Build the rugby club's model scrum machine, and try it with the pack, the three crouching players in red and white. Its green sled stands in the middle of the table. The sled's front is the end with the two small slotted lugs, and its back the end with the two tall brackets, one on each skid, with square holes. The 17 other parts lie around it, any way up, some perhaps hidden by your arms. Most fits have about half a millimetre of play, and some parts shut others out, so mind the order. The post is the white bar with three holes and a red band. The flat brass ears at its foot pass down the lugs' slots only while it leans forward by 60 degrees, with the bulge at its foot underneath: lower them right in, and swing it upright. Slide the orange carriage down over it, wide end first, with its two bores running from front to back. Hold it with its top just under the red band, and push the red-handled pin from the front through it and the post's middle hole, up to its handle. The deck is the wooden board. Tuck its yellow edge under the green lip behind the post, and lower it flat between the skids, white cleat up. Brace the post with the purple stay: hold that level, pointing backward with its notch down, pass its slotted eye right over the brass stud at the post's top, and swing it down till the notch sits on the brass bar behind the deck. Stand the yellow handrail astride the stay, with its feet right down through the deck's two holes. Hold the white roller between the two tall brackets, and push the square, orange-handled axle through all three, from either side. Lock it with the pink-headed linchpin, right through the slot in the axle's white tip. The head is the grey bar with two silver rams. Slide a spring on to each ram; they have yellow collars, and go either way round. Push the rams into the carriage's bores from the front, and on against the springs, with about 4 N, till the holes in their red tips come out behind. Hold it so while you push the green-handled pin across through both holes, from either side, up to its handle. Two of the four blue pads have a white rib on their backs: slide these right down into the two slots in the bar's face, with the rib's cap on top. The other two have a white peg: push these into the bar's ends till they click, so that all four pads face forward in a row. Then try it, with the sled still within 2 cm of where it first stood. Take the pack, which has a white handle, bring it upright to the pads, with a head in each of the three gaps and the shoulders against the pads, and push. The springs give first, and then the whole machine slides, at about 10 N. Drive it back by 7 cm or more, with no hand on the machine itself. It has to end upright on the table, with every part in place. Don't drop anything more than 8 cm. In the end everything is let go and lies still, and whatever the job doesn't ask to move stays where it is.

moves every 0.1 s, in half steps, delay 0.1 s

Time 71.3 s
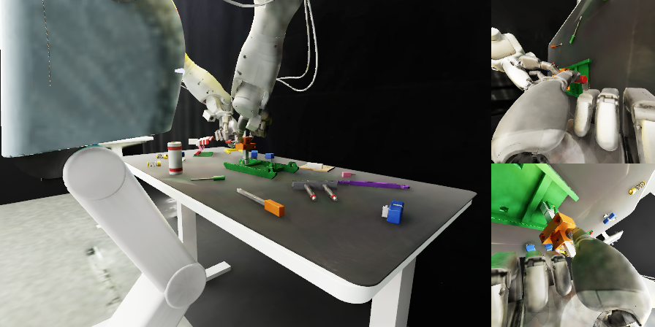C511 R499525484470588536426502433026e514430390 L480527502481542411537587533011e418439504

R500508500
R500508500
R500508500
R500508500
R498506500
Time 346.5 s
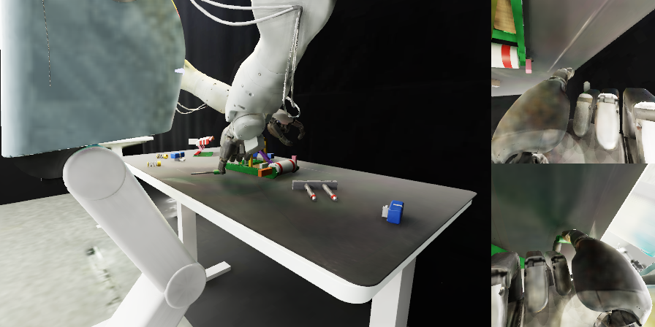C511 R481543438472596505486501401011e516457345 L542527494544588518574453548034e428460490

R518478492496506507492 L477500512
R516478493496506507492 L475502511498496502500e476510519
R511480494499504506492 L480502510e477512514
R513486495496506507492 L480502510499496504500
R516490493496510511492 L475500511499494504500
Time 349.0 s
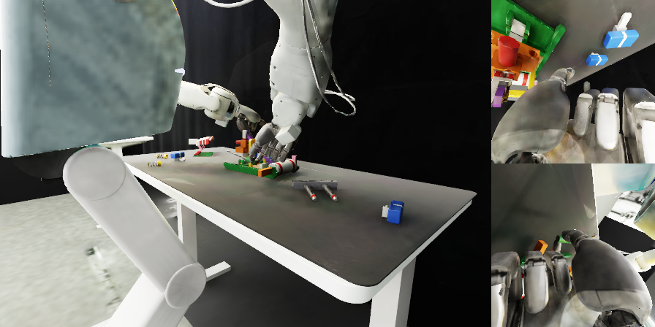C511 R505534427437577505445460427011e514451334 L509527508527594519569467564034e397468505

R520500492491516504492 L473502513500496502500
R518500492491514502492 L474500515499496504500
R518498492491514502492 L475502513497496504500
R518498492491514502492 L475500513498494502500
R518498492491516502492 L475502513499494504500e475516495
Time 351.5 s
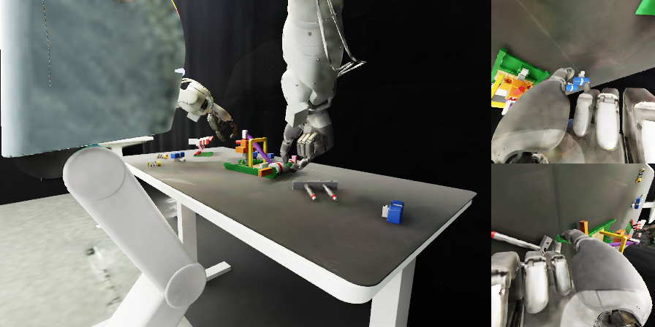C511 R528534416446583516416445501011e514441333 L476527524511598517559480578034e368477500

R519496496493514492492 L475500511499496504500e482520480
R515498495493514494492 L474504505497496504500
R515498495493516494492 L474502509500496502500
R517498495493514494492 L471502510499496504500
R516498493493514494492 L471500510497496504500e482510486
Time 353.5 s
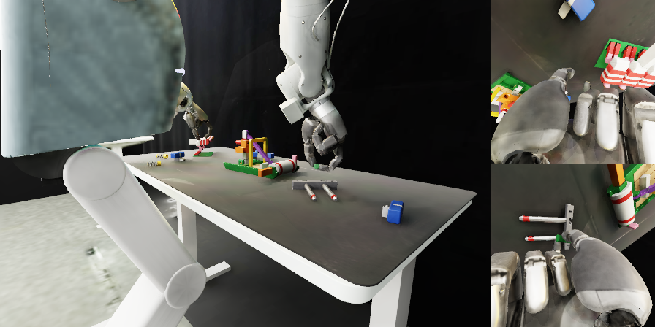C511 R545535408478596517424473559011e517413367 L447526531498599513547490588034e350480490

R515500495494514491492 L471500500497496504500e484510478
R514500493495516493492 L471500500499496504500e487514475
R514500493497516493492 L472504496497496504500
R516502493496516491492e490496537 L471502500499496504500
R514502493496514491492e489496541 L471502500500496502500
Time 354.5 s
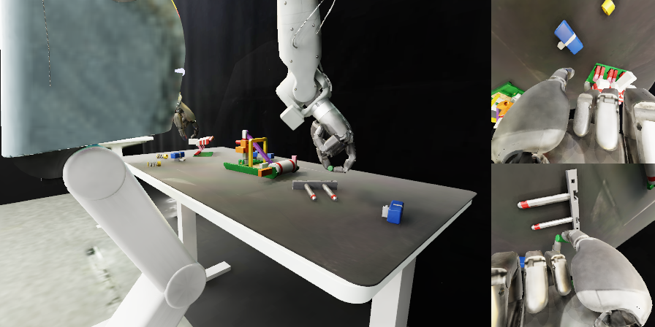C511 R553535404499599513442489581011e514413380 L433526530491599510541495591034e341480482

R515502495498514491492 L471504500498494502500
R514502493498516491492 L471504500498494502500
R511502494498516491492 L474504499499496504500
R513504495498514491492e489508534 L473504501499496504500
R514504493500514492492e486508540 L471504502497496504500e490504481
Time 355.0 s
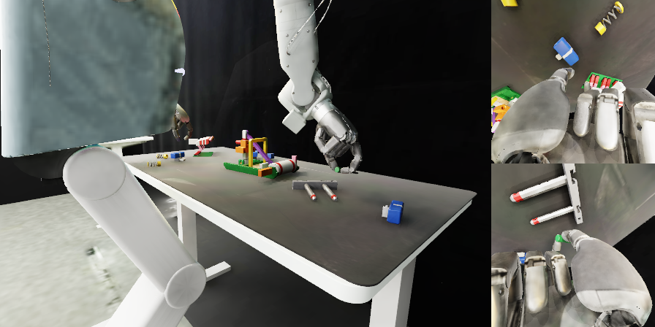C511 R557535402508599510454495588011e512414387 L425527530488599508537497593034e338479479

R515504495500514490492 L471506502497496504500e490504480
R514504493498516489492 L473506501
R511506494498516491492 L475508503500496502500
R513506495500516492492e488514530 L474510505499496504500
R511508494500514492492e484514536 L474510505499496504500
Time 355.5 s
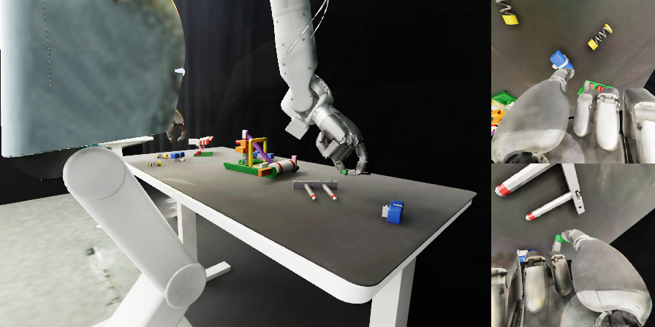C511 R561537400519598508467499594011e511418392 L418529531485599506533499594034e334478476

R511506496500512492492 L476508505
R507504495501508496492 L487506503
R507508497501506496492 L487506503500498502500
R509512496501508496492e486516530 L483508505500496502500
R509512494501510496492e482518535 L483508505
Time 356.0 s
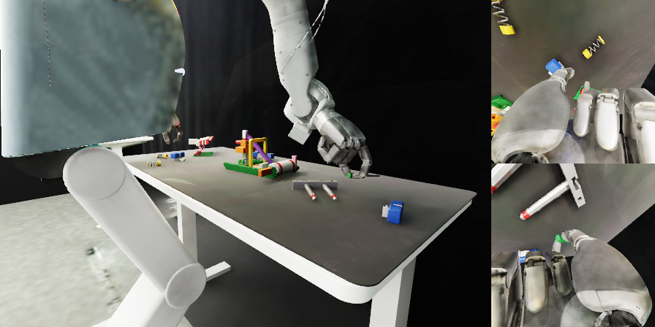C511 R564538399524597506474500597011e510421396 L414531532484599505531500595034e332477475

R510510500501506496492 L487508505498498502500
R509510496501506496492 L487508505
R507508495499506496492 L489506504500498502500
R505506497498504498492e488512520 L489504502
R502508498e487512522 L491506502
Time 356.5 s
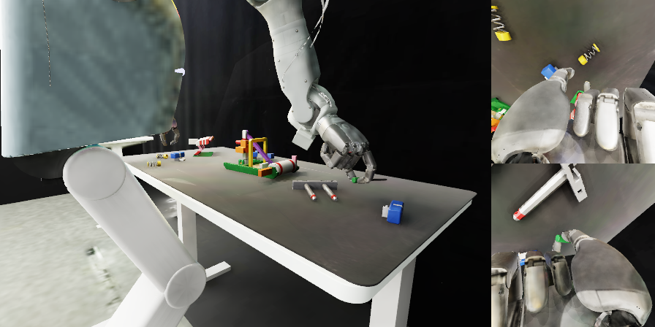C511 R566540398528596505481501598011e508425400 L410533533482598504530502596034e331476474

R502510502 L496508501
R500510500 L498508502
R500508500 L498508502
R500508500 L496508501
R500508498 L496508501
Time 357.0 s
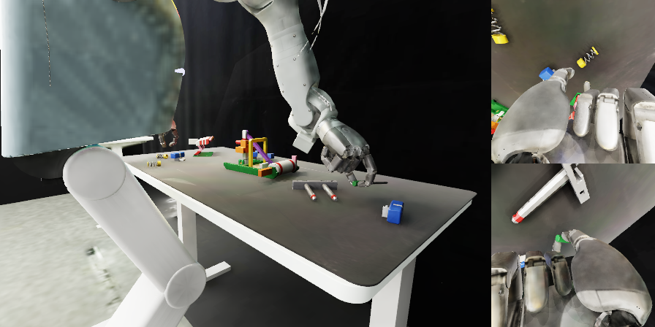C511 R567543398528596504481501598011e506427403 L409535534482598504529502596034e331476474

R500508498e494508511 L498508502
R502508500e491510512 L498506502
R502508502 L498506502
R500508500 L496508501
R500508500 L496508499
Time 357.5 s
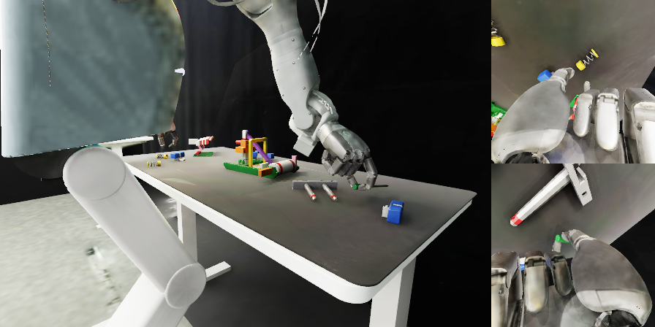C511 R567544398528596504481501598011e506429404 L408537534482598504529502596034e331476474

R500508498 L498506502
R500508498 L498506502
R500506500 L498504502
hold
hold
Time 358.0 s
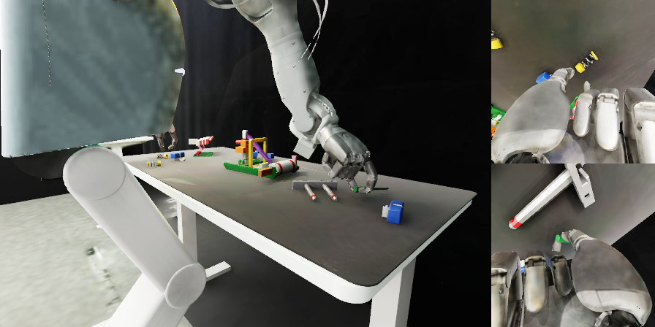C511 R567546398528596504481501598011e506431404 L408538534482598504529502596034e330475474

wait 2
R498504500500506500492
R500506498500510498492
R500508498500510498492
R500508500500510500492
R500508500500506500492
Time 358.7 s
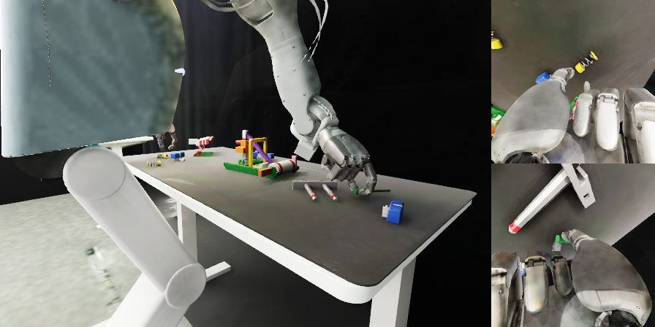C511 R567548397529596503488501599011e506433404 L408538534482598504529502596034e330475474

R498508500
R498504500
R500504500e492506511
R502506500e492510511
R500504502
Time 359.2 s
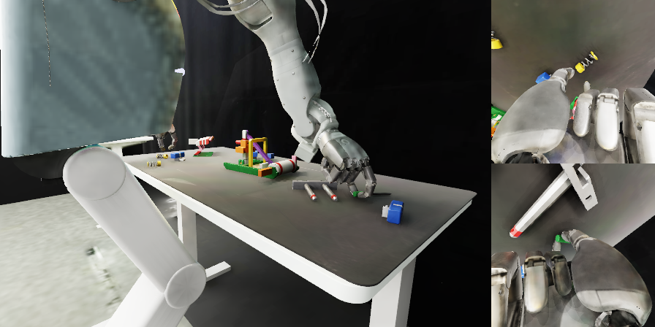C511 R567549397529596502489501599011e505435405 L408538534482598504529502596034e330475474

R500500500
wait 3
R500500500500500500516
R500500500500500500516
R498496500500500500512
R498494500
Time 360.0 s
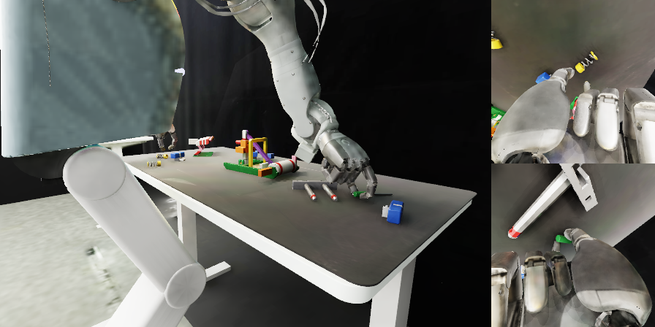C511 R567549397529596502489501599022e505435405 L408538534482598504529502596034e330475474

R500492502
R500492502
R500492500
R500494500
R500492500
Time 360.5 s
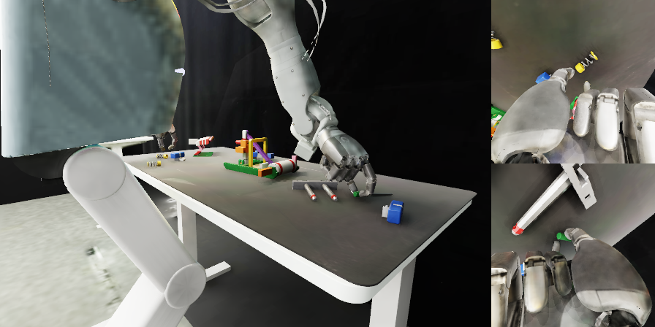C511 R567547397529596502489501599022e505433406 L408538534482598504529502596034e330475474

R500492502
R500492502
R498492500
R500492500
R500492500
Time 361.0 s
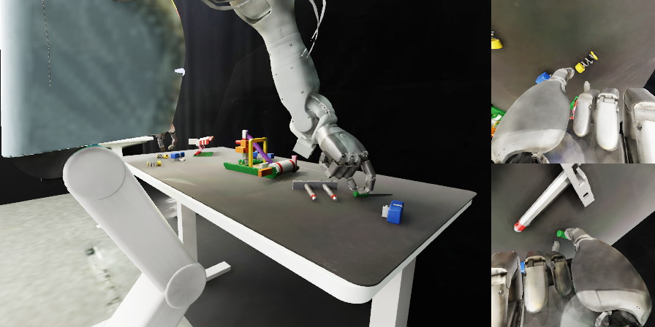C511 R566545397529596502489501599022e505431406 L408538534482598504529502596034e330475474

R500492502
R500490502
R498492500
R498492500
R500494500
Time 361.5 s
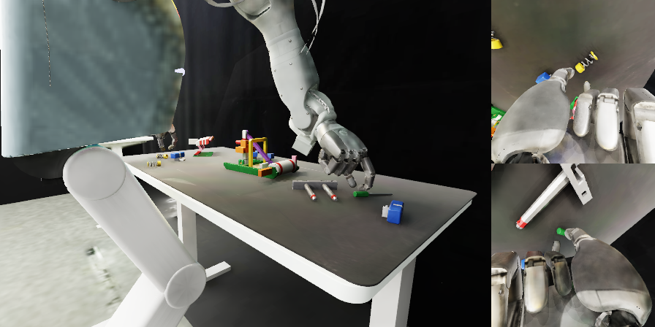C511 R565544397529596502489501599022e504429406 L408538534482598504529502596034e330475474

hold
hold
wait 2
R496478501500500500505
R492456500500500500505
R491444504498494498500
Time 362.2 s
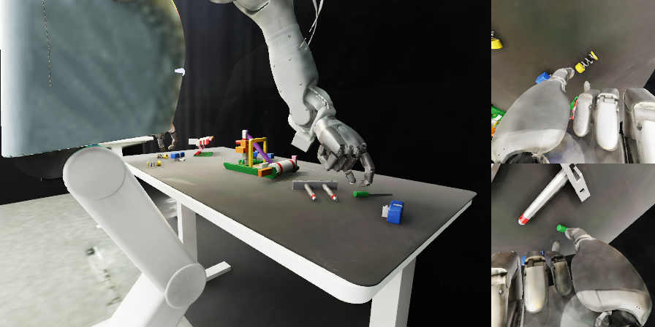C511 R564539397529596502489501599026e503424406 L408538534482598504529502596034e330475474

R491438506496486497500
R496454509495476495500
R500474510493468494500
R506484511493466494500e500482492
R511488517493466494500e507488487
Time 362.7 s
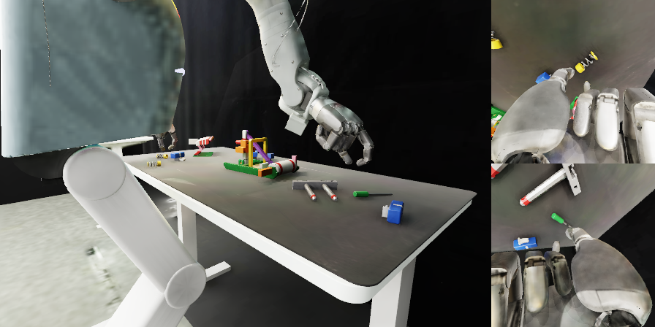C511 R564528399533594505466507594026e499415407 L408538534482598504529502596034e330475474

R511492515493466496500
R511494515493466496500
R513496517495466495500
R513498517495466495500e511500488
R513498515493466496500e513500486
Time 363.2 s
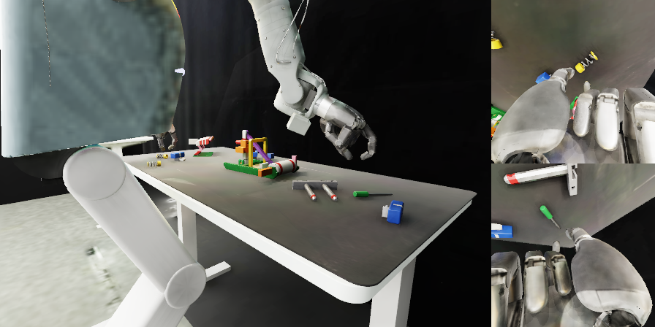C511 R567527404535593510438515577026e500413406 L408538534482598504529502596034e330475474

R513498515493466496500
R515498515493466496500
R513500515495466497500
R513500515495466497500e513504486
R513500515493466496500e515506485
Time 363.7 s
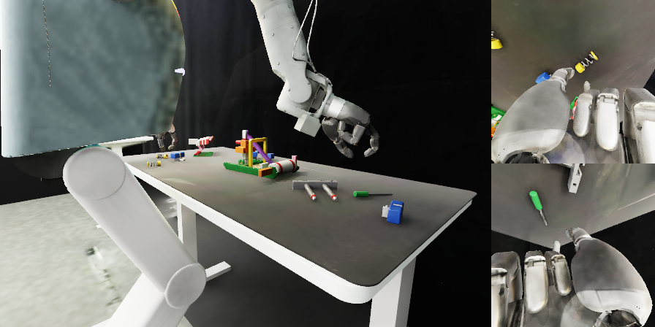C511 R571526409534593515417521552026e501414405 L408538534482598504529502596034e330475474

R515500515495466495500
R515502515495466495500
R515502515493466496500
R515500515493466496500
R513500515493466496500e513506484
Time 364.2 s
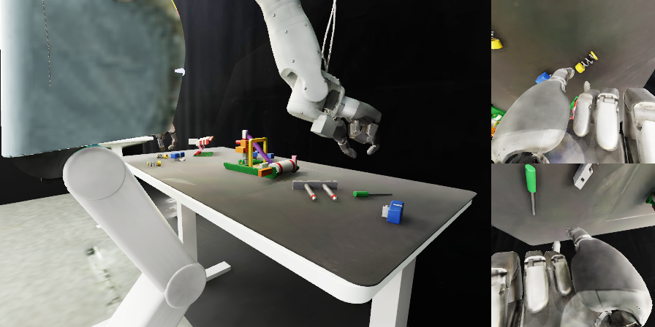C511 R575526414532593521406527521026e504417402 L408538534482598504529502596034e330475474

R513502515493466496500e516506481
R513500515493468496500
R513500517492466498500
R508502518492466498500
R503502517493466496500
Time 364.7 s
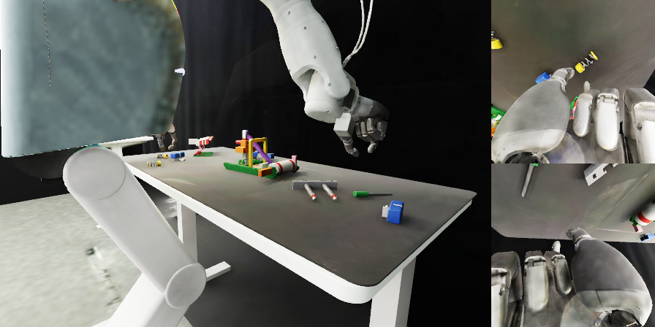C511 R578526419527593524405530488026e506419400 L408538534482598504529502596034e330475474

R492500511493466496500e512502484
R481500502491466496500e512494480
R480500496491468496500
R481500492493466496500
R480500490493466496500
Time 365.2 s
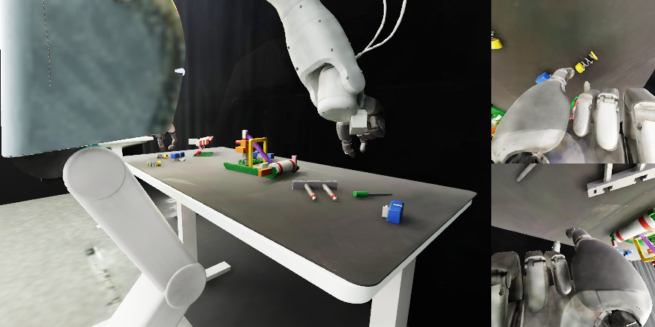C511 R575526420523594525414531459026e508419397 L408538534482598504529502596034e330475474

R480502490491468496500
R480502490488468498500e512490474
R479500492488466498500e524480444
R484498490491468494500
R484498490491468494500
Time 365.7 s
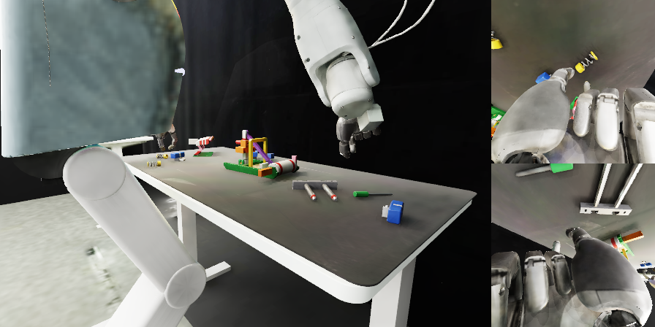C511 R568526418518596521436528428026e512417390 L408538534482598504529502596034e330475474

R484500490491468496500
R482500490489468496500
R482502490489470496500
R481502492489470494500
R481504494487468493500
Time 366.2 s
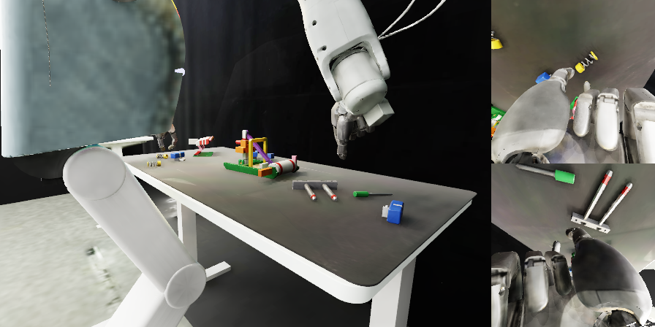C511 R562527415517597516462521410026e514415383 L408538534482598504529502596034e330475474

R481504494487468495500
R482508496487468495500e502498490
R484510497487470493500e503500495
R493506496493484494500
R498508502496490497500
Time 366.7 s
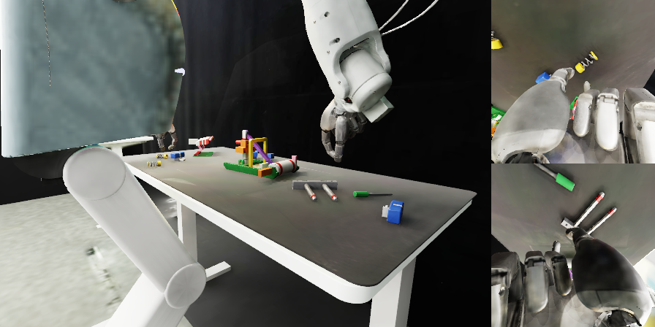C511 R558529414518598510487513402026e514414381 L408538534482598504529502596034e330475474

R499514504496490499500e510510482
R497516504494490499500e512510472
R500514500496492497500
R500514502496492497500
R500510502496494499500
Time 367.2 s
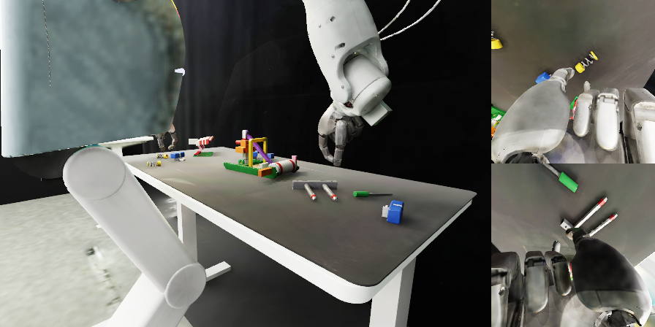C511 R557532415519598508496509400026e516416379 L408538534482598504529502596034e330475474

R500508500e512506462
R500510500e515508450
R504508499
R500508500
R500508500
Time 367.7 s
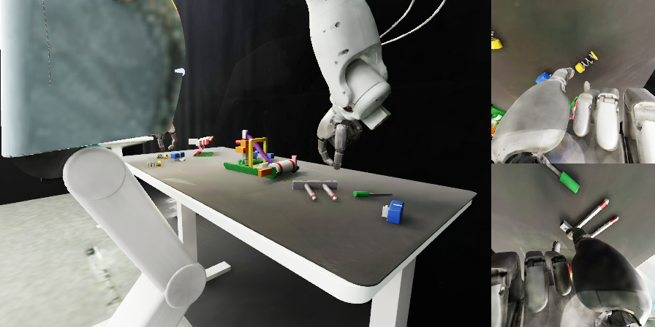C511 R557535415519598507498508400026e518419373 L408538534482598504529502596034e330475474

R500508500e508510463
R500508500e509512455
R503508496
R500508498
R500508498
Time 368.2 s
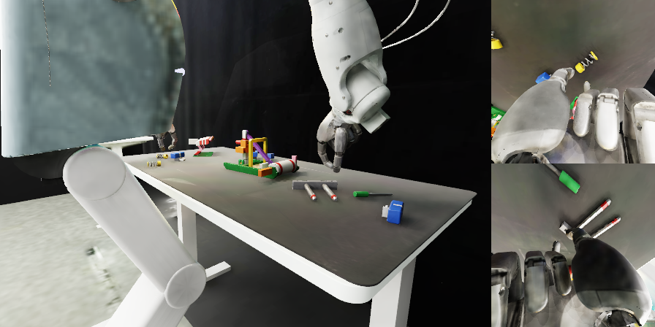C511 R557537415519598507498508400026e519421368 L408538534482598504529502596034e330475474

R500508500e505512477
R500508502e506512473
R500508498
R500504498
hold
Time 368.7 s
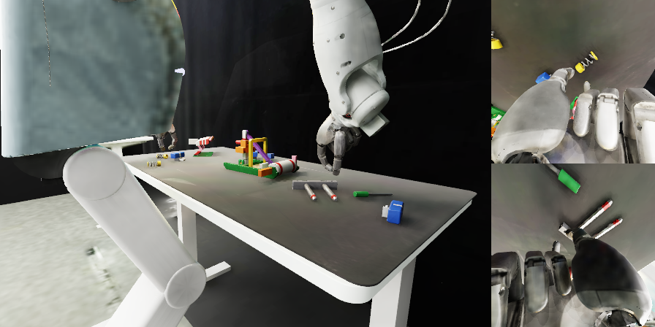C511 R557538416519598507498508400026e520424366 L408538534482598504529502596034e330475474

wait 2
R502510498500500500496
R502516500
R500516500
R500514500500502498500e503516486
R500512502e504516482
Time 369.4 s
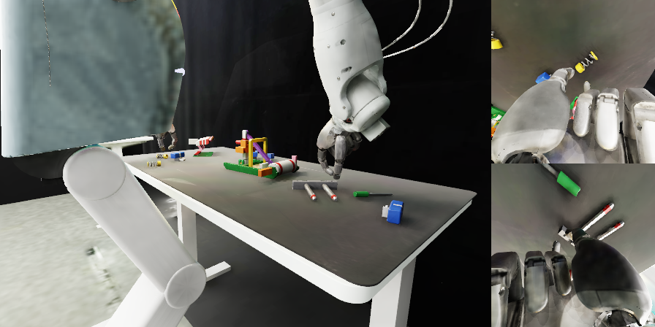C511 R557541416519598507498508400025e520426366 L408538534482598504529502596034e330475474

R502512498
R502510498
R500508500
R500508502
R502508502
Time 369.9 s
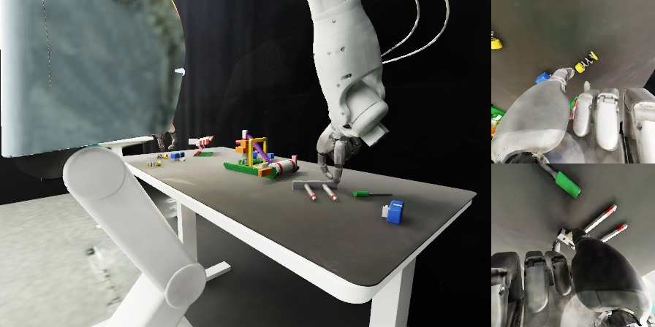C511 R558544415520598507497508400025e520429364 L408538534482598504529502596034e330475474

R502508502e501514486
R500508502e501514484
R501508496
R500508500
R500508500
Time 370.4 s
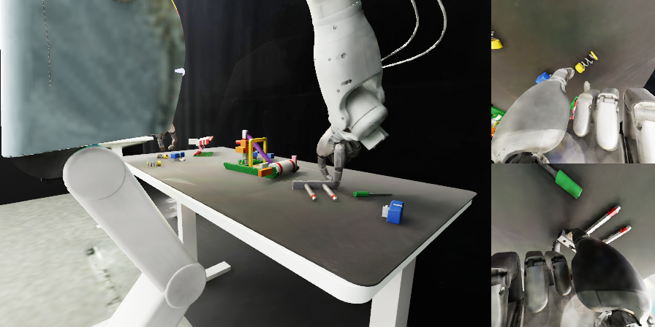C511 R558546416520598507497508400025e521432363 L408538534482598504529502596034e330475474

R500508502
R502508502
R502506502
R500506500e500510488
Re500508488
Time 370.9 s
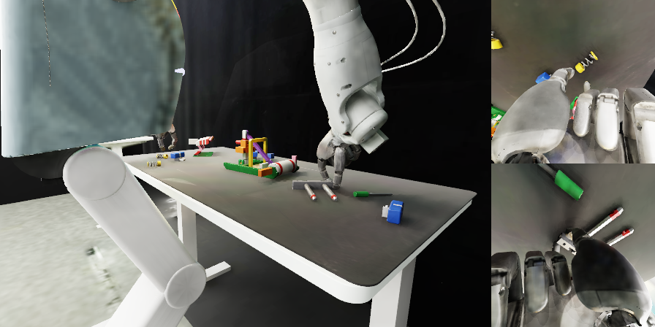C511 R558548416520598507498508400025e521434363 L408538534482598504529502596034e330475474

hold
hold
hold
R500502500500500500493
R500502502500500500493
hold
